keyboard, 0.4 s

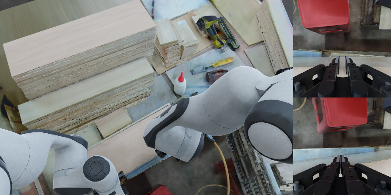R 68 1002 264, -29 94 -17, -80 -33 -50, 1. L -139 999 138, -1 100 0, -85 0 -53, 13. Camera 1097, 0 88 47, 100 0 0

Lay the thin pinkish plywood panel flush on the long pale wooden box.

R> a6 w11 x1 L> a6 w10
